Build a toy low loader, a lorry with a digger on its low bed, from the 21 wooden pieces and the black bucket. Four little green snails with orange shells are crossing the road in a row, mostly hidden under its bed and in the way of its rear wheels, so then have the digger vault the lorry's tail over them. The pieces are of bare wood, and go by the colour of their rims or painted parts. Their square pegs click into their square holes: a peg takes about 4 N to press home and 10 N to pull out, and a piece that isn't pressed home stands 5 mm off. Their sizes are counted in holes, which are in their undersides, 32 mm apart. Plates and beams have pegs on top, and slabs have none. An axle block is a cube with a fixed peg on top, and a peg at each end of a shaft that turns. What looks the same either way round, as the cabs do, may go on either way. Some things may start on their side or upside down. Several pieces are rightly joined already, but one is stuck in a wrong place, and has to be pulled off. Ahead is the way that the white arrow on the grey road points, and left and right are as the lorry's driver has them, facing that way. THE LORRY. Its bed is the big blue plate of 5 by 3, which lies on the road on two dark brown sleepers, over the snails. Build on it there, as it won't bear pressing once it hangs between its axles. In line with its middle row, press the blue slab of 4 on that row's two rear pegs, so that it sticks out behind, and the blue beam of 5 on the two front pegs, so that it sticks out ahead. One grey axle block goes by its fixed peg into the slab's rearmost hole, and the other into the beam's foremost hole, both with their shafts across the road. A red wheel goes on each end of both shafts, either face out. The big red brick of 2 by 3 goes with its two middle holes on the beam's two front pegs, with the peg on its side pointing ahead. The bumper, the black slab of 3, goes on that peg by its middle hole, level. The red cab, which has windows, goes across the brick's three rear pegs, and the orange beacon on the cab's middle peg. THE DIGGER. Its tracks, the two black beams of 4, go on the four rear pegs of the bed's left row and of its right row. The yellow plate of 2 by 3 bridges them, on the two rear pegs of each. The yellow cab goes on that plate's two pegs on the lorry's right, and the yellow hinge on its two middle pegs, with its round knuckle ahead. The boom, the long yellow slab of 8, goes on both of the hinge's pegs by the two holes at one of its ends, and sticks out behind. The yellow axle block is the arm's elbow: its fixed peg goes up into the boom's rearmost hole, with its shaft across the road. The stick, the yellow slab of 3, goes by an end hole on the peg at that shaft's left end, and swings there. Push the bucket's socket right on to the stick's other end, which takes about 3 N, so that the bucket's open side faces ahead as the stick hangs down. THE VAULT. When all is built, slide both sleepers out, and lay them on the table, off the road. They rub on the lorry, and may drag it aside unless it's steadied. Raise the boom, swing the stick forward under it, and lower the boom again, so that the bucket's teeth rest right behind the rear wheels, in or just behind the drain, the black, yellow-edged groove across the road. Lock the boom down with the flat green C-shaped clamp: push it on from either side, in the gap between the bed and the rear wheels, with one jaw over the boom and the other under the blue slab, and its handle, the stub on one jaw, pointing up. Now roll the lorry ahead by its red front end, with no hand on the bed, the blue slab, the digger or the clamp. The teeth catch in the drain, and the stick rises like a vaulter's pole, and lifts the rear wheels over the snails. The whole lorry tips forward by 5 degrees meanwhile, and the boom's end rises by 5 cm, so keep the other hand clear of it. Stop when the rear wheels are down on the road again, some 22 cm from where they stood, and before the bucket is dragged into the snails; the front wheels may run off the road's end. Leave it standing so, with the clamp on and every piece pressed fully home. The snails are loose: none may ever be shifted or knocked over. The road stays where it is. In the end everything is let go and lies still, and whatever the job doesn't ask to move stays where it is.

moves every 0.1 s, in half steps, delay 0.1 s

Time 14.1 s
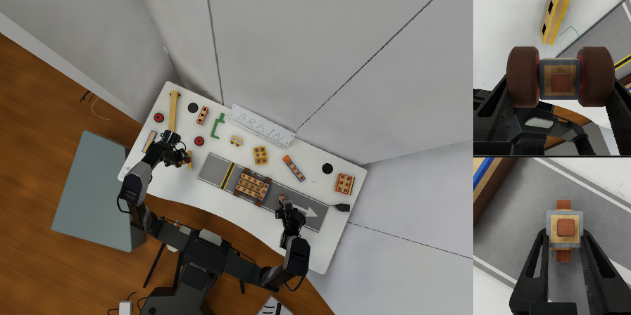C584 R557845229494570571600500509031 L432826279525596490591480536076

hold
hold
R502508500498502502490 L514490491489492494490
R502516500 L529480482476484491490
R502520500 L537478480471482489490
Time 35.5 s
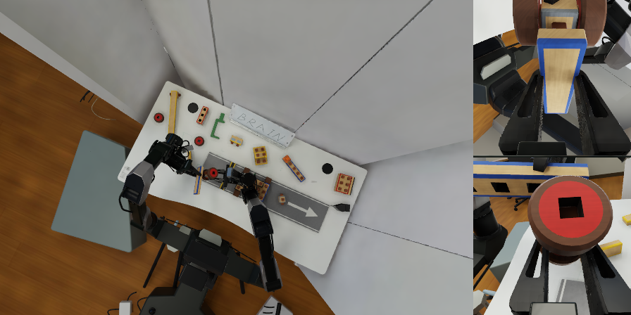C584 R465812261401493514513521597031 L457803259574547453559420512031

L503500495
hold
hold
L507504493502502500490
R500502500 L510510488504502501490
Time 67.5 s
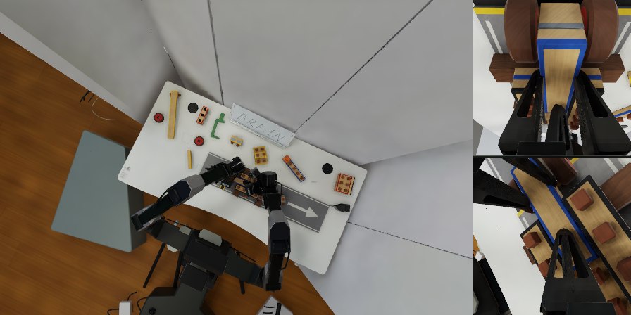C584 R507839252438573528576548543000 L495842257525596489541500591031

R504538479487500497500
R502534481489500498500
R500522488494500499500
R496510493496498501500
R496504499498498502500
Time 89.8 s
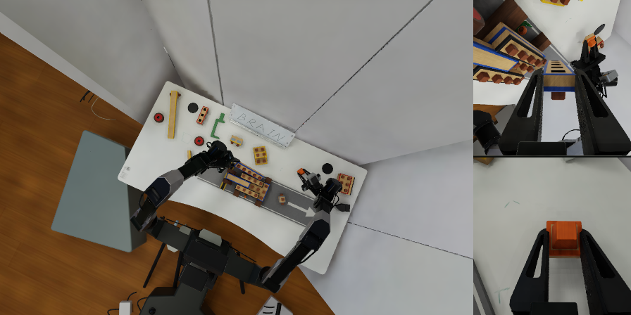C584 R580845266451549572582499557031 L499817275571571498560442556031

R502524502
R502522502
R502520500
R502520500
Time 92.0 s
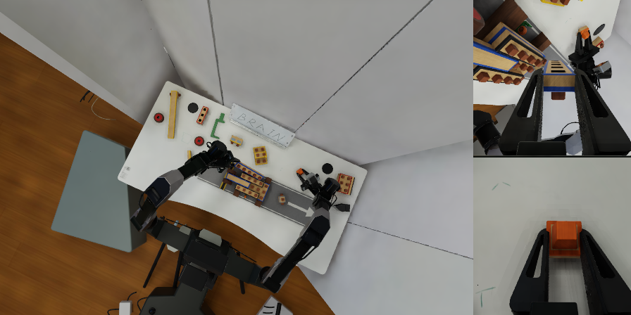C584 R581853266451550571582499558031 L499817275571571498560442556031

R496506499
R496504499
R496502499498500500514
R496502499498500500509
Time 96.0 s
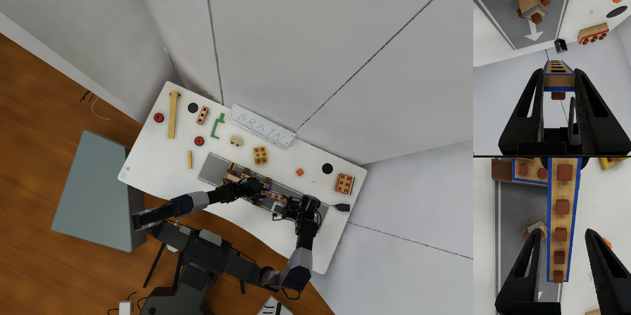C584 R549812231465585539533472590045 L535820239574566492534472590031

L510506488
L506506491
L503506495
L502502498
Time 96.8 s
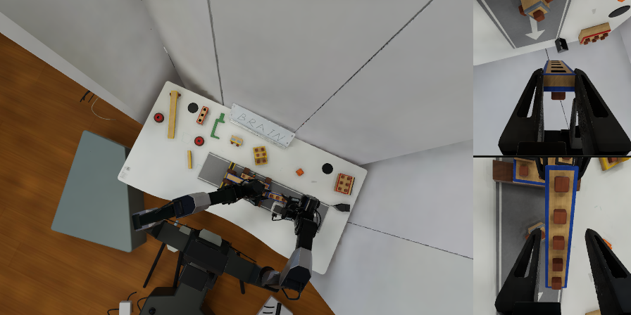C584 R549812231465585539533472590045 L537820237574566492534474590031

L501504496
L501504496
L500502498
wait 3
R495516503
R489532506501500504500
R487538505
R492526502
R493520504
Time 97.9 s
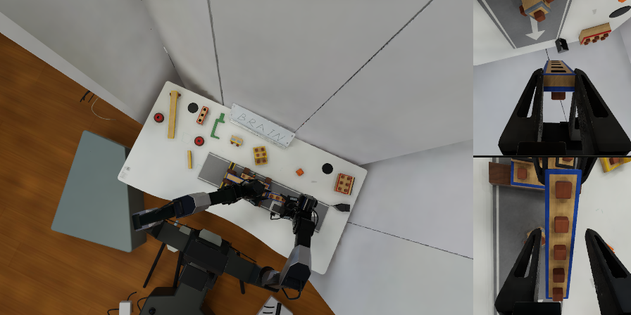C584 R548817232464584540533472590045 L537820237574566492534474590031

R493518507
R493520507
R495520505
R496516503
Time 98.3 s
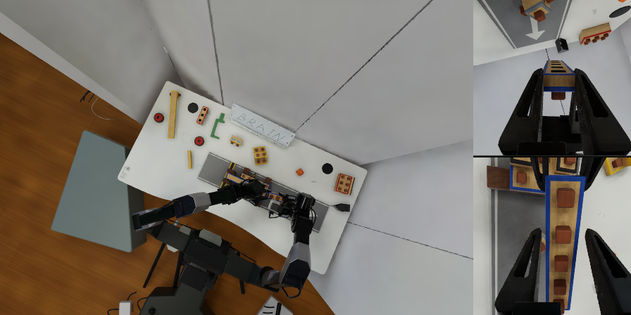C584 R546819233464584540533471590045 L537820237574566492534474590031

R496514503
R495516505
R495518505
R496514503498500500460
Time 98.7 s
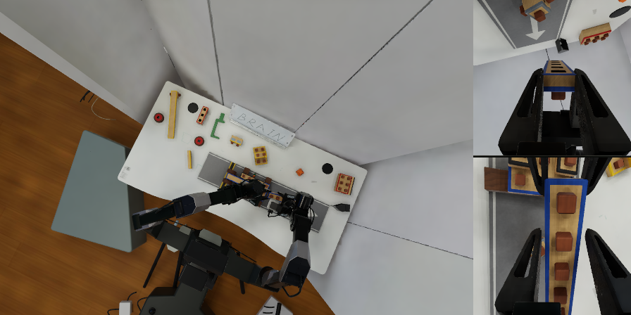C584 R545821234464584540533471590045 L537820237574566492534474590031

R500508500498500500460
R500504500500500500468
R500502500500500500470
R500502500500500500470
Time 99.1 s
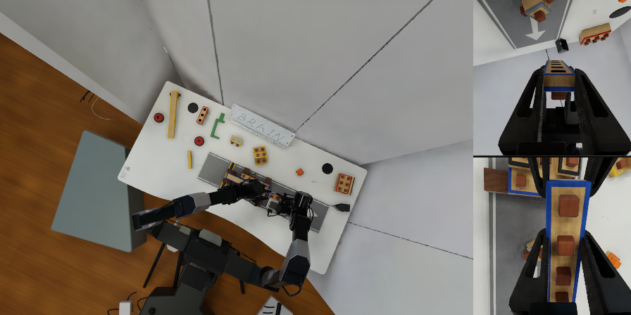C584 R545822234464584540534472590031 L537821237574566492534474590031

R500502500500500500470
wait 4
L500500500500500500514
L500500500500500500509
R518510496493490495490 L480480504500500498507
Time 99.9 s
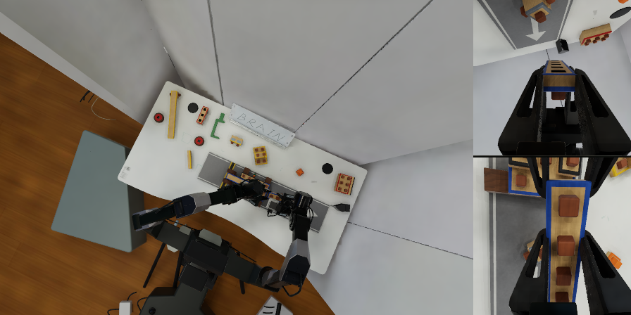C584 R545822234464584540534472590031 L537821237574567492534474590040

R535520491486482491490 L459460508502502498500
R536520495486488493490 L461454508
R538524494484488493490 L473452509515510495500
R541526490482480489490 L480464500528520496500
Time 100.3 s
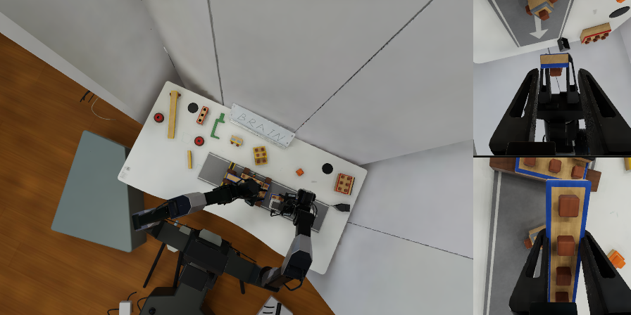C584 R550826232465589528520478596031 L531815238575566491537470588040

R549530492479478488490 L487484497531522500500
R549534490478478490490 L495496495529522500500
R549536490480478490490 L503498493529522500500
R551536490480478490490 L503500493529522500500
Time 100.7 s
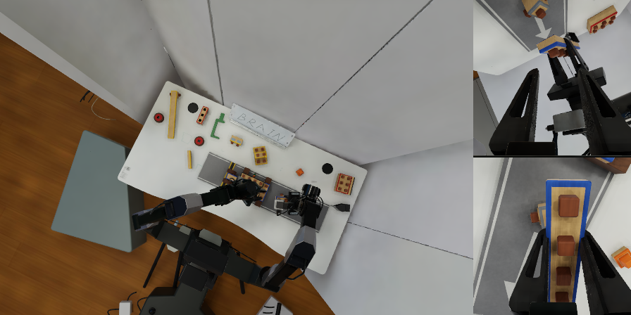C584 R559831230470595510501490599031 L529814237573568494550453573040

R541542492482482491490 L503498493528522498500
R530548496487488495490 L501500496527520501500
R518542496491494498490 L501500496518514500500
R506530499 L501498496520516500500
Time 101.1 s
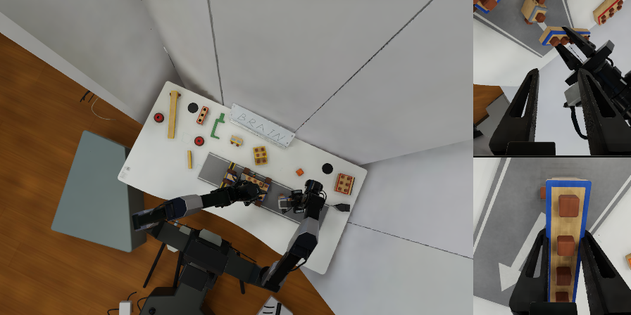C584 R564839229474597498491499600031 L530813236573568496558441556040

R496524501 L501500496526522499500
R496512499 L503498495528524498500
R497504496 L503496495528522498500
L503496495531522500500
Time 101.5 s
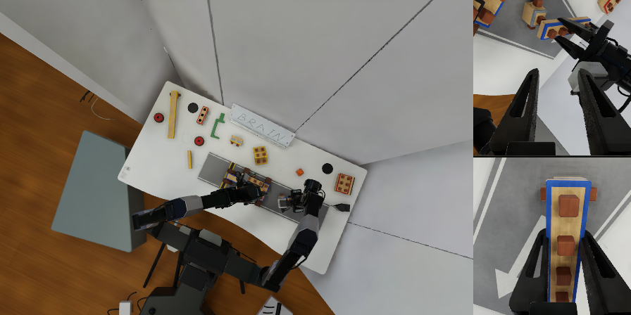C584 R564841229474597498491499600031 L530813236573569497565432534040

L503494493531522500500
L503494493528522498500
L503496493528524498500
L501498496530524498500
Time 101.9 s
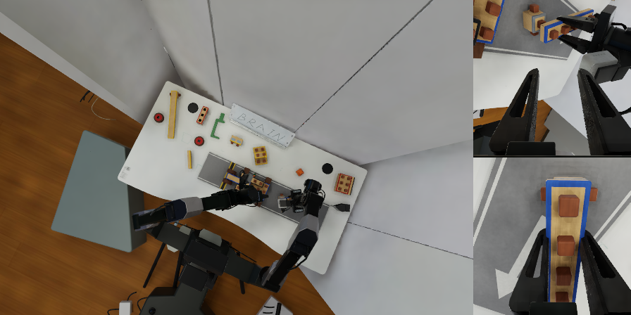C584 R564841229474597498491499600031 L531812235573568500568427507040

L501498496531522500500
L501496494529522500500
L503494493528522498500
L501496496530522498500
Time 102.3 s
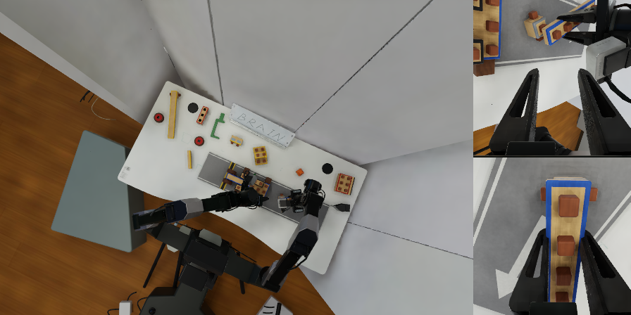C584 R564841229474597498491499600031 L531812234573568502567428481040

L501496496530522498500
L501496494529524500500
L501496494529524500500
L501496496530522498500
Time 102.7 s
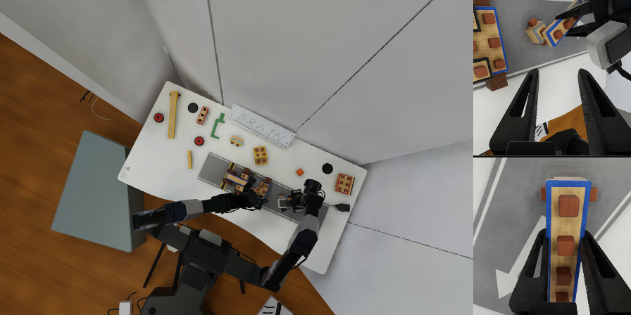C584 R564841229474597498491499600031 L531812233574567504561435455040

L501496496530522498500
L501496494529522500500
L501496494529522500500
L503496495530522498500
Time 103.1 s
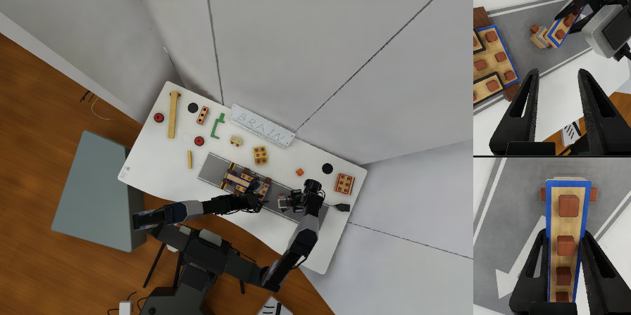C584 R564841229474597498491499600031 L532812232575566506552447433040

L503496495530524498500
L499498496516514499500
hold
hold
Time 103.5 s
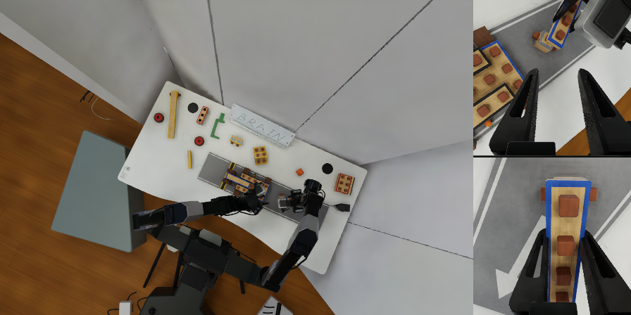C584 R565841229474597498491499600031 L532812232576565506544456422040

L500496500
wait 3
R501504506
R502506510498498500490
R500508510
R500512508
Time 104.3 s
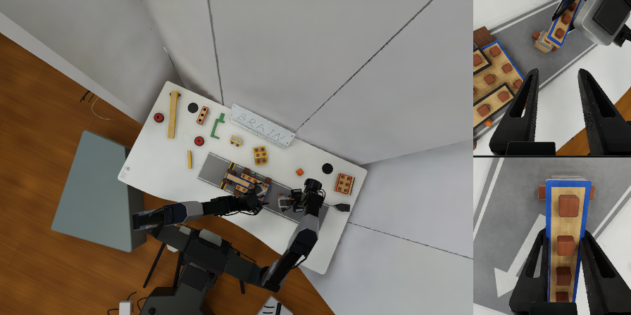C584 R565841230474597498491499600031 L532811232576564506544456422040

R498512502
R498510500
R498508498
R498508500
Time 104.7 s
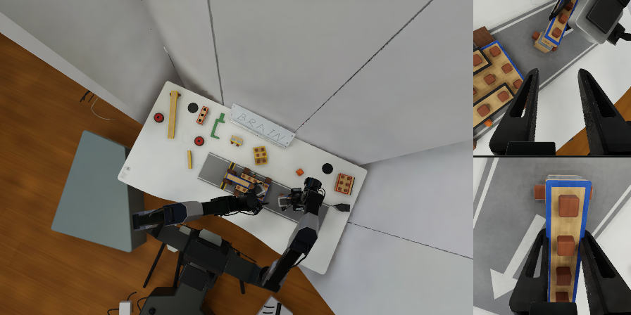C584 R565842231474597498491500600031 L532811232576564506544456422040

R498508500
R500508500
R498514500
R498518498
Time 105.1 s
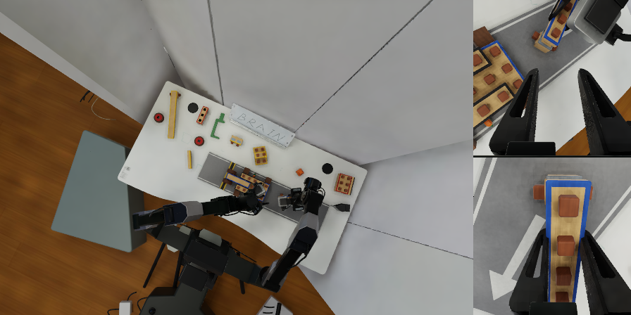C584 R565843231474597498491499600031 L532811232576564506544456422040

R500524498
R501530496496498499490
R501532496
R503536493493498497490
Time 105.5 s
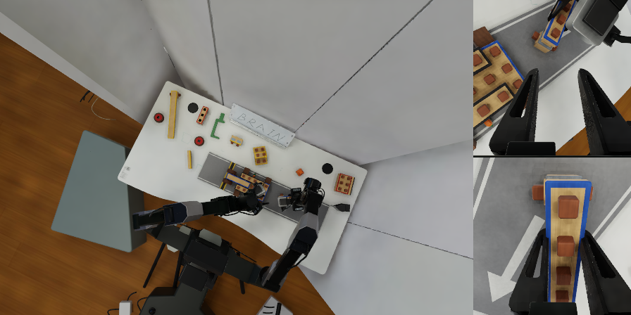C584 R565843231475597499491499600031 L532811232576564506544456422040

R505540493493498497490
R505538493493500497490
R503528493494500499490
R501524494494498499490
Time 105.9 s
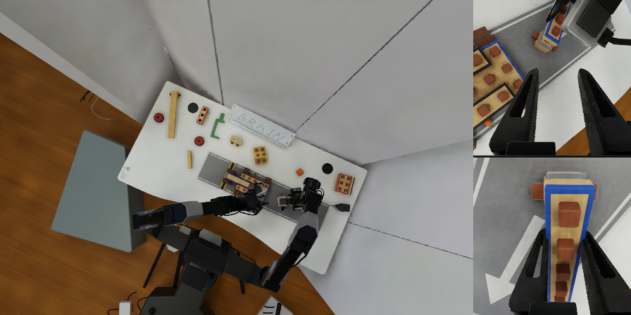C584 R566846231476597498491499600031 L532811232576564506544456422040

R499516496496498501490
R497508496498500502490
R497510496
R497510496
R498510498
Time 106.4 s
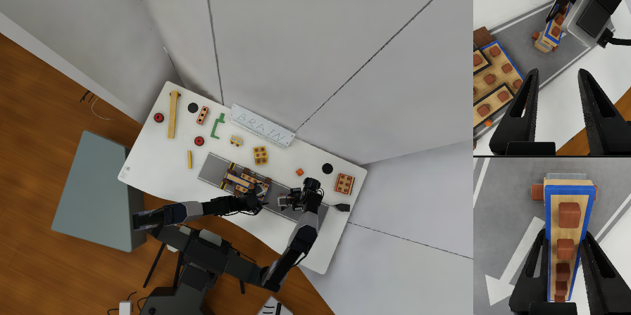C584 R565846231475597498491499600031 L532811232576564506544456422040

R500510498
R500510498
R499510496
R500510498
R500510498
R500502500
R502494500500500500490
R502486500
R502478502
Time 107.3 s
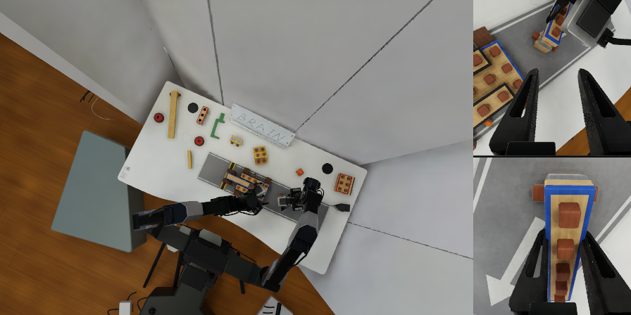C584 R565845230475597497491500600031 L532811232576564506544456422040

R496472503503500485490
R493472504504500469490
R484468503505496464490
R482466504505496464490
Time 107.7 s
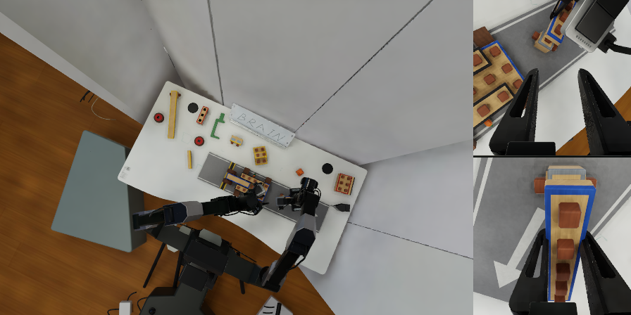C584 R565841231492600498491501600031 L532811232576564506544456422040

R494484501504498479490
R498500500503498493490
R506512499
R507516496498500500490
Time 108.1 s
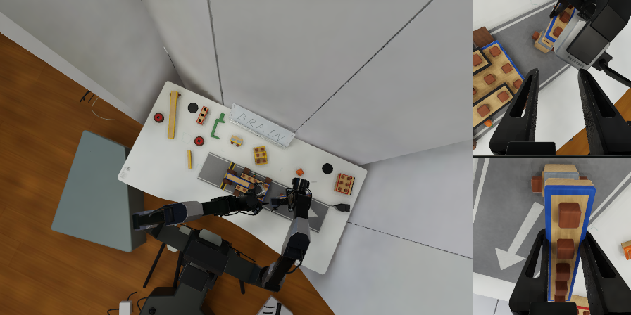C584 R564839231501600501491500600031 L532811232576564506544456422040

R505512497
R504508497
R502506498
R502504500
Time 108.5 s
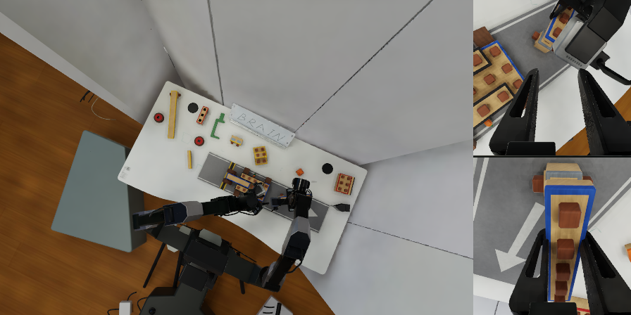C584 R564840231501600500491500600031 L532811232576564506544456422040

R502504500
R502504500
R502504498
R502504500
R506512499
R509522496
R509522496
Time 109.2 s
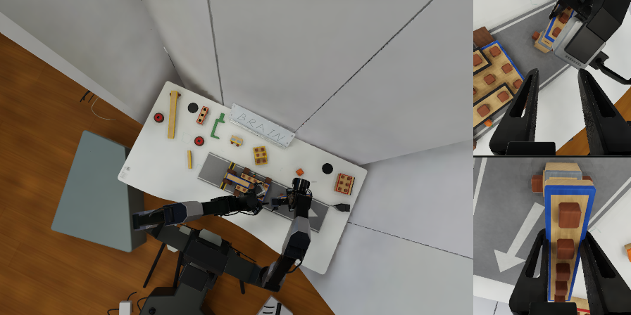C584 R565841231501600501491499600031 L532811232576564506544456422040

R505516495
R504510497
R504508497
R502508500
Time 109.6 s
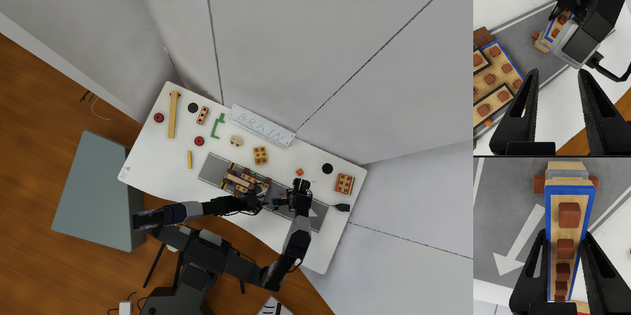C584 R566843230501600500491500600031 L532811232576564506544456422039

R502508500
R502510498
R502510498
R502510498
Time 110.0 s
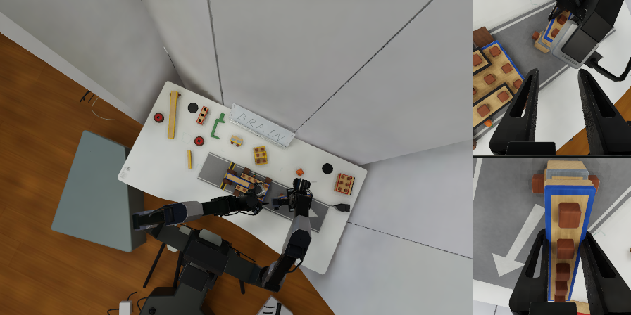C584 R566843231501600500491500600031 L532811232576564506544456422039

R504510497
R502508498
R498506498
R496508499
R496510499
R496510501
R496510501
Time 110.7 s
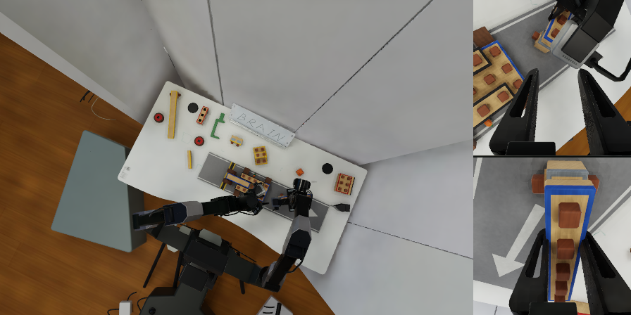C584 R566843231501600501491500600031 L532811232576564506544456422039

R500510502
R504512501
R504512499
R504512497
R504510497
R504510497
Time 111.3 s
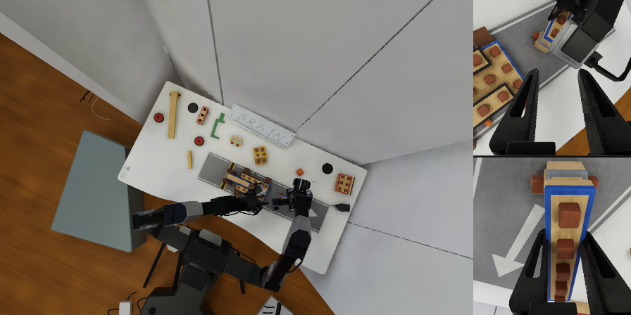C584 R565843231501600501491500600031 L532811232576564506544456422039

R500514498
R496520499
R499530496496502499490
R500538492494502499490
R500538492492500500490
R500538488490500500490
R499536486490500500490
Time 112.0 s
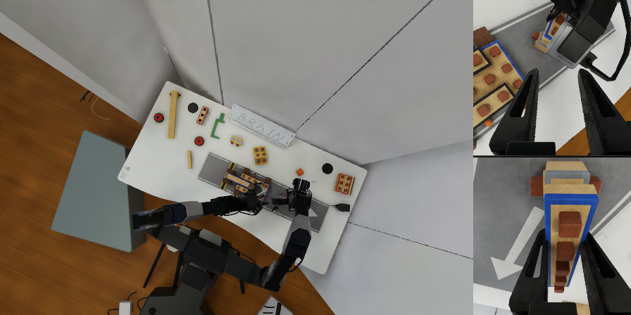C584 R566845231502600500492500600031 L532811232576564506544456422039

R499536486490500500490
R499532486490500502490
R499528486490500502490
R496520491494498501490
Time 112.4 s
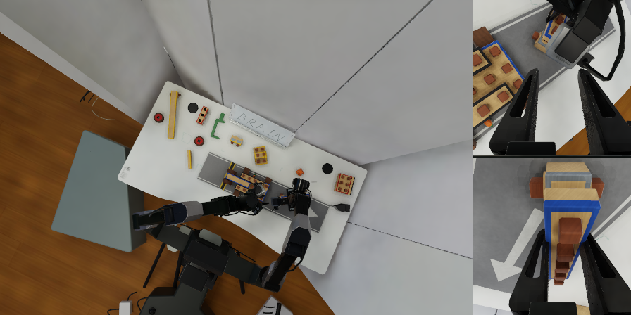C584 R566846231502600500492501600031 L532811232576564506544456422039

R493510497496498503490
R495512495
R497512495
R499512494
R499512494
R497512495
R497512495
R497512495
R499512494
R502506498498500500490
R504500501500500500490
R502490502
R500480500
R498478502502498489490
R497480505505498476490
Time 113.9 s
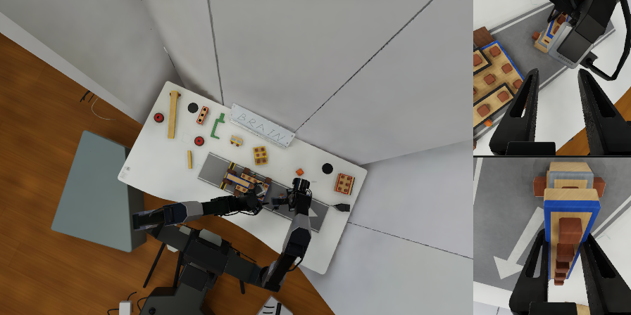C584 R567844230504600498492502600031 L532811232576564506544456422039

R491478504507496472490
R488480502505496474490
R492478502505498474490
R491480504505498473490
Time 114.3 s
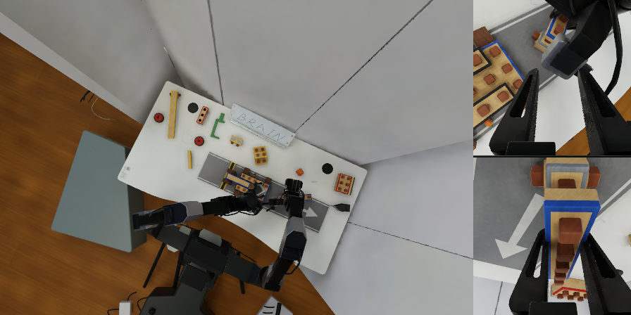C584 R566840231524597502491500600031 L532811232576564506544456422039

R494494501501498485490
R498508498
R505514497
R507516494
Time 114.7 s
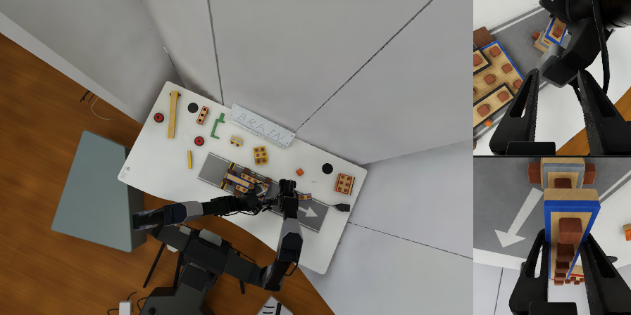C584 R565840231530595503491500600031 L532811232576564506544456422039

R504512497
R504508497
R502504500
R502504500
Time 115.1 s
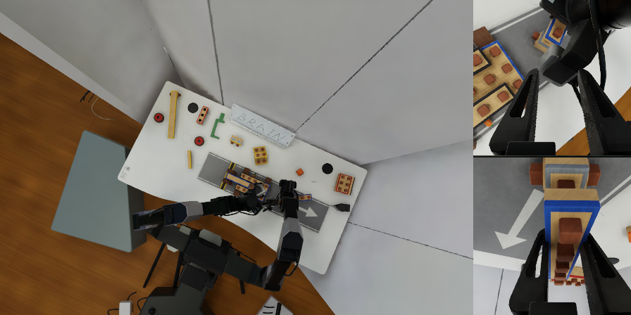C584 R565841231530595503491500600031 L532811232576564506544456422039

R502504500
R502504498
R502504500
hold
R506510499
R507518496498502498490
R507518496
R504516497
R504510497
